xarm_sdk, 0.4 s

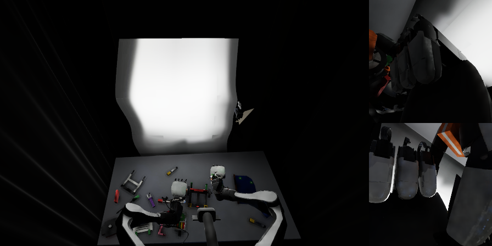R 520 -163 48, 23 24 -94, -95 28 -16, 15, tips 32 95 73, 33 53 78, 25 75 10, 40 75 -2, 55 74 -18. L 463 58 29, 29 -65 -70, 90 -7 43, 19, tips 35 -96 68, 35 -49 70, 16 -73 11, 31 -72 -4, 44 -72 -18. Camera -56 55 1193, 70 -2 -71, -4 -100 -2
right.set_servo_cartesian([519.6, -163.1, 48.0, -170.2, 16.9, -103.8])
right.set_gripper_position(135)
right.move_thumb(31.8, 94.6, 73.0)
right.move_index(32.9, 52.9, 78.3)
right.move_middle(24.8, 74.8, 9.9)
right.move_ring(40.1, 74.7, -1.7)
right.move_little(55.1, 74.2, -17.5)
left.set_servo_cartesian([462.5, 57.8, 29.4, 148.3, 34.3, 66.3])
left.set_gripper_position(170)
left.move_thumb(35.2, -95.7, 68.1)
left.move_index(34.6, -49.5, 70.2)
left.move_middle(16.2, -72.7, 10.9)
left.move_ring(30.5, -72.4, -3.5)
left.move_little(43.9, -71.9, -17.8)

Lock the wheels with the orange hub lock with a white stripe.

right.set_servo_cartesian([464.5, -178.4, 34.8, -162.4, 14.9, -97.8])
right.set_gripper_position(0)
right.move_thumb(31.8, 95.5, 73.2)
right.move_index(32.9, 52.4, 78.5)
left.set_servo_cartesian([461.9, 59.9, 27.6, 148.8, 34.3, 66.8])
left.set_gripper_position(0)
left.move_thumb(35.0, -96.0, 68.2)
left.move_index(34.6, -49.6, 70.1)
